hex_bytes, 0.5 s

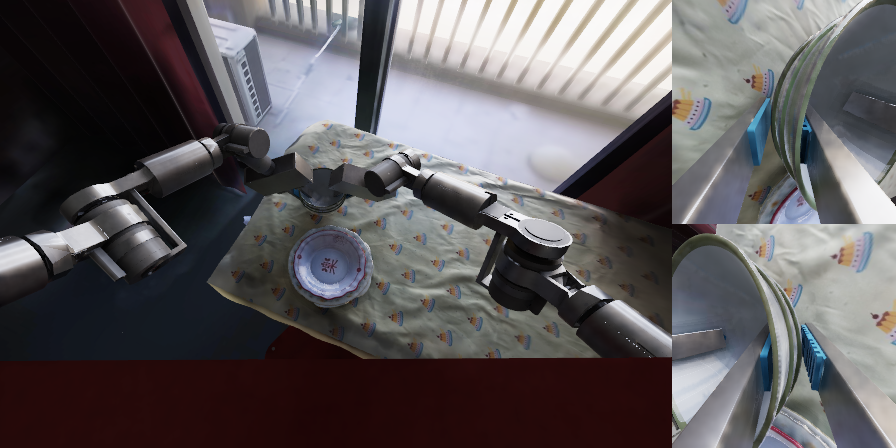R 22 687 458, -39 86 34, 91 42 -1, 20. L -86 686 456, 40 90 17, 91 -41 0, 20. Base. Head 0 62. Camera 749, 1 89 47, 100 -1 0

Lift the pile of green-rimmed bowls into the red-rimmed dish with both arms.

86B7956EA7FB8077F3FFF83087E6E87F9808801FFF800800800800800
